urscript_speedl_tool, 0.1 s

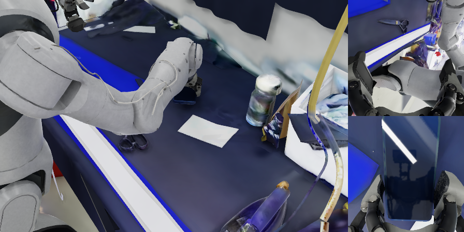R 51 819 1150, 6 85 52, 100 -1 -9, 82. L -295 611 1249, 62 54 -57, 37 -84 -39, 106. Camera 865, 1 63 77, 100 -1 0

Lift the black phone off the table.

speedl(in_tool([0.000, 0.000, 0.000, 0.00, 0.00, 0.00]), a=5) # right
rq_move(168) # right
speedl(in_tool([0.000, 0.000, 0.000, 0.00, 0.00, 0.00]), a=5) # left
rq_move(32) # left
